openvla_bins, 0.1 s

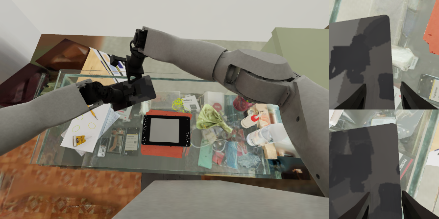R -165 -146 769, -42 58 70, -25 -82 52, 39. L -148 -46 722, 41 4 91, 23 96 -15, 43. Base. Head 0 69. Camera 702, 0 -36 -93

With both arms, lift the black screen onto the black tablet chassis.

128 128 128 128 128 128 114 130 129 130 128 128 127 124 128 128 128 128 128
